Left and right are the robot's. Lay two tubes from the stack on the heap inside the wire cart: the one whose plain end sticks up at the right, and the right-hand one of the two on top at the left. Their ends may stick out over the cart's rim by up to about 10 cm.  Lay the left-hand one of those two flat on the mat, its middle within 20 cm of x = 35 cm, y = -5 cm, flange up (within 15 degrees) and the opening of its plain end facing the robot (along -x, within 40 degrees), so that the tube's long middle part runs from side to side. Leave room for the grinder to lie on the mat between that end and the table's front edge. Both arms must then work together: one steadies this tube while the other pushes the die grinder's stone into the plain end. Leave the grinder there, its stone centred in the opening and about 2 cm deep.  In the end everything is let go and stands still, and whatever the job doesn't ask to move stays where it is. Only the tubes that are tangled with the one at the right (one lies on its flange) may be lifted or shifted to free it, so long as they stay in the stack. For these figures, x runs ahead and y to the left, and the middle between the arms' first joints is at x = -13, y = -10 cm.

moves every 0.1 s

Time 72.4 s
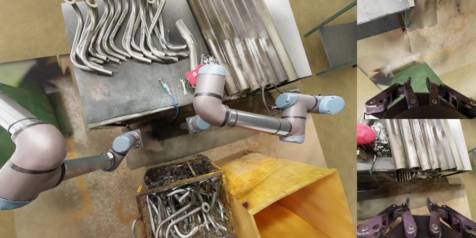C582 R683662287522596519596475514052 L254672267457589485489478403048

L496517613495526497500
L509527657493537496500
L509522624494529497500
L509518600495523498500
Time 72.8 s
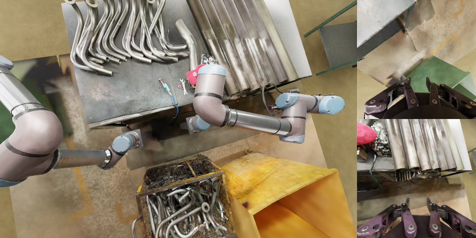C582 R683662287522596519596475514052 L255678300457590492463474411048

L528530649493535497500
L525524619494528498500
L522520597495523498500
L546533642493534498500
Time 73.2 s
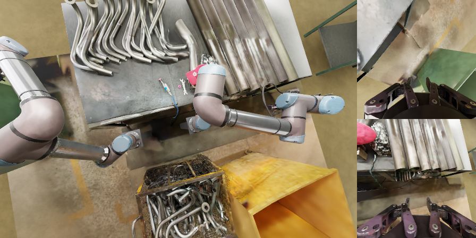C582 R683662287522596519596475514052 L259683325457590497445471421048

L539527613494527498500
L572543666492540498500
L561535631493532499500
L549527599495524499500
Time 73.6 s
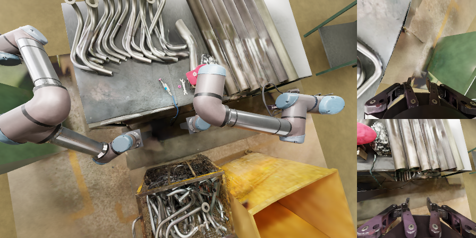C582 R683662287522596519596475514052 L271690357458591503426469440048

L575537625493532499500
L560529596495525499500
L594543631493535499500
L577535602494528500500
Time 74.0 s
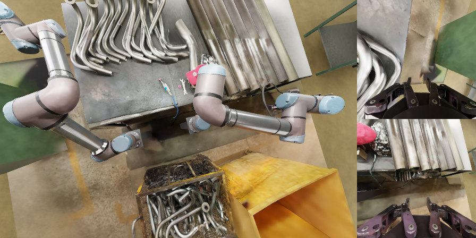C582 R683662287522596519596475514052 L289699387461592509413466464048

L603545619493534500500
L581535589495526500500
L599542598494530500500
L576532571496523500500
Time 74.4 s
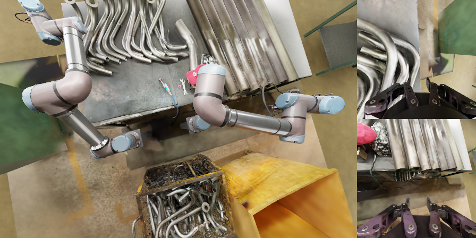C582 R683662287522596519596475514052 L311708411464592514407465488048

L586535574495525501500
L584534567495523501500
L573529556496520501500
L554521540497514500500
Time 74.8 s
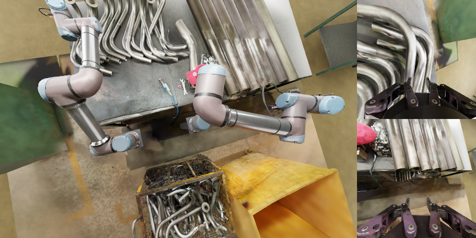C582 R683662287522596519596475514052 L330716427466592517407464507048

L534513524498509500500
L518507513499505500500
L509504506
L504502503
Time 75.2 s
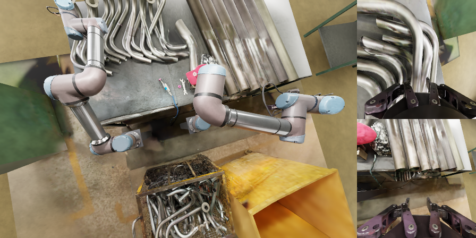C582 R683662287522596519596475514052 L336718431467593518407465512048

L502502502
L501501501
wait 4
L499506502
L497511503
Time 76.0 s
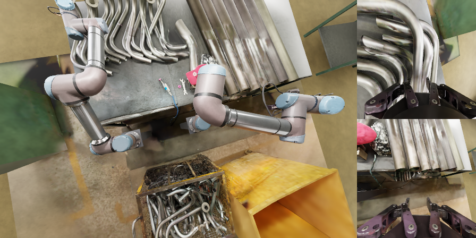C582 R683662287522596519596475514052 L336719432467593518407465513048

L496516505
L495519506
L493521507
L492521506
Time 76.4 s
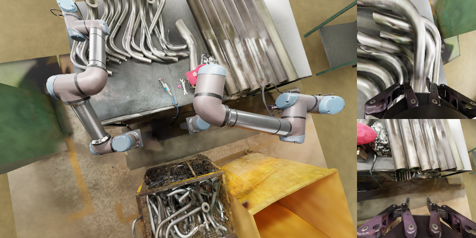C582 R683662287522596519596475514052 L336723433467593518407465513048

L492522506
L491522505
L491522504
L491522504
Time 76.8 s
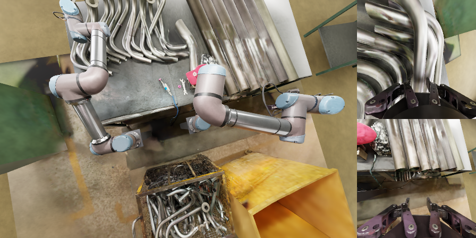C582 R683662287522596519596475514052 L334728435467593518407465513048

L491522504
L492519503
L492516503
L494512502
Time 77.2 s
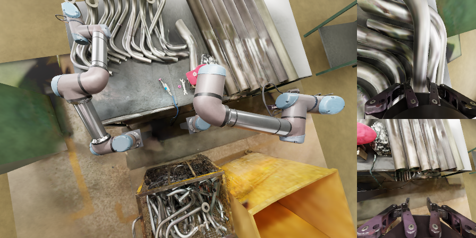C582 R683662287522596519596475514052 L332733436467593518407465513048

L495508501
L496505501500500500460
L497503500500500500460
L498501500500500500460
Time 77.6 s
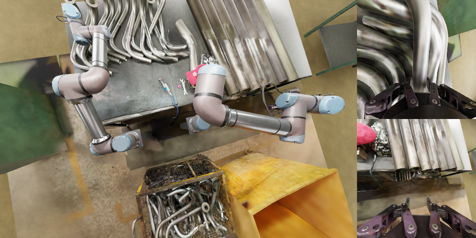C582 R683662287522596519596475514052 L332735436467593518407465513043

hold
L499500499500500500461
L499500499500500500461
L499500499500500500461
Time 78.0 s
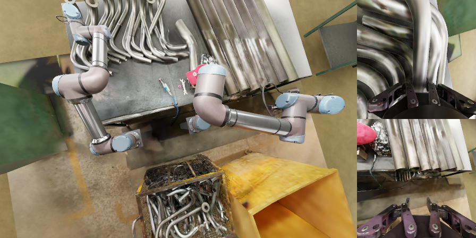C582 R683662287522596519596475514052 L332735436467593518407465513040

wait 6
L499499499
L499497499
L500493499
L501490499
L503482498
L504474498
L507461499
L510450499
